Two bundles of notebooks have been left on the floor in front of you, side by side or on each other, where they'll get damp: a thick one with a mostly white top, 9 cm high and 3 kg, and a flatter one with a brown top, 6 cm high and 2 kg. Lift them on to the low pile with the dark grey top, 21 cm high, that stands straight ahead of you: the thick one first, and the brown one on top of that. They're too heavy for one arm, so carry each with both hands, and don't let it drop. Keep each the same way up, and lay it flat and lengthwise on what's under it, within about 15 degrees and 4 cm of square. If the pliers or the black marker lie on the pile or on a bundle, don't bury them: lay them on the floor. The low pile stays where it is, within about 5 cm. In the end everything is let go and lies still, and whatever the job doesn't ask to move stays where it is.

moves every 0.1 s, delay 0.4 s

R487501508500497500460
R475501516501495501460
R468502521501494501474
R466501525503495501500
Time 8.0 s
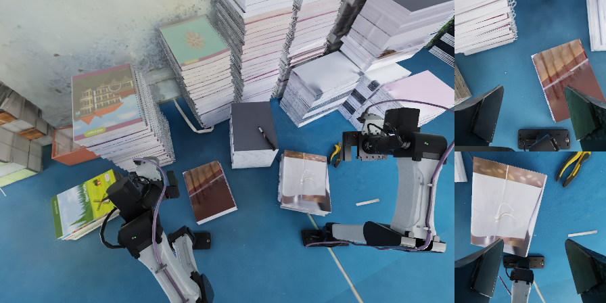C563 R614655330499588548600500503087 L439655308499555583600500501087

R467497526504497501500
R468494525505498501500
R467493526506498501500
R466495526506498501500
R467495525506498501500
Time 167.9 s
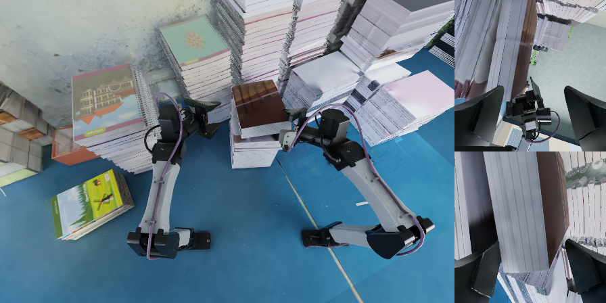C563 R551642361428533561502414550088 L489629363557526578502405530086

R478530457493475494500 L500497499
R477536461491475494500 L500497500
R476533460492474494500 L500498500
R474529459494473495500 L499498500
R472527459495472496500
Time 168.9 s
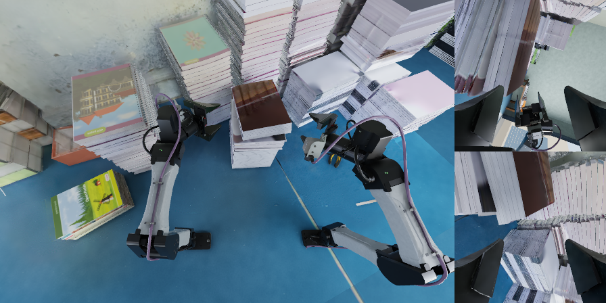C563 R566630347432528568508411545088 L489629362558527577502405532086

R466528468495473496500
R466528468495473496500
R466528469495473496500
R466527469496473496500
R469524472496474497500
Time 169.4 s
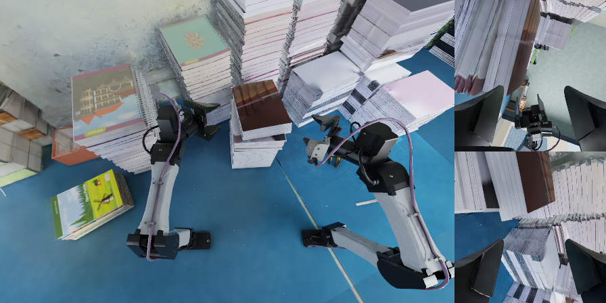C563 R567630345432529568508411546088 L489629362558527577502405532086

R471516475498477499500
R474505479500480501500
R478500483501483502500
R483495486502486503500
R487495489501489503500
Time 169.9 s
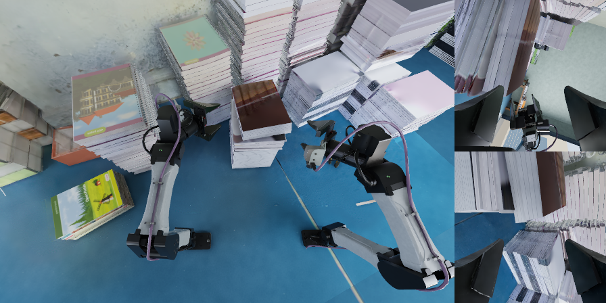C563 R565636342429535561501414550088 L489629362558527577502405532086

R490496491500492503500
R493497494499494503500
R496498496499497502500
R498499498
hold
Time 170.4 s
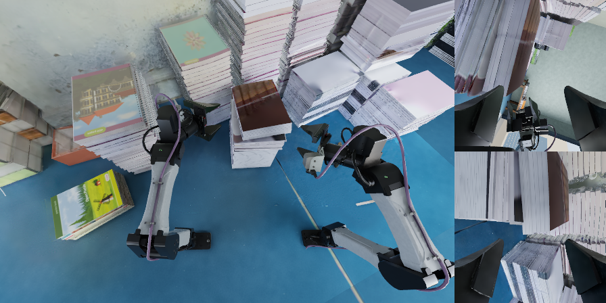C563 R561637339422535552494413549088 L489629362558527577502405532086

hold
hold
hold
hold
hold
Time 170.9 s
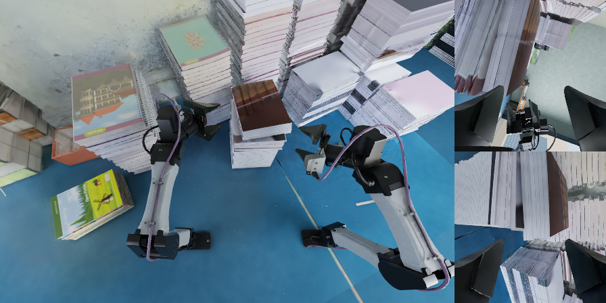C563 R559637337419534549493413549088 L489629362558527577502405532086

hold
hold
hold
hold
hold
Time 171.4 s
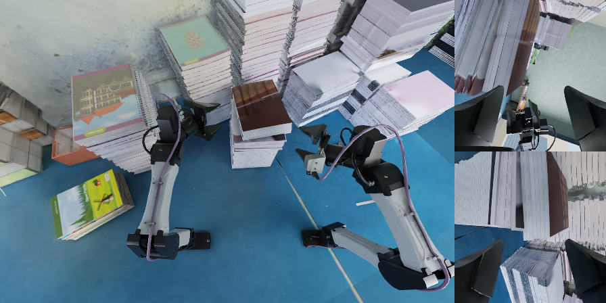C563 R559637337419534549493413549088 L489629362558527577502405532086

hold
hold
hold
hold
hold
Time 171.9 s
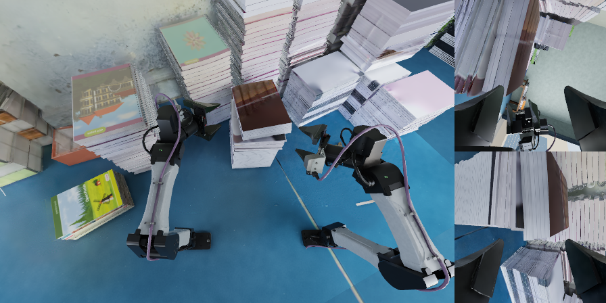C563 R559637337419534549493413549088 L489629362558527577502405532086

done
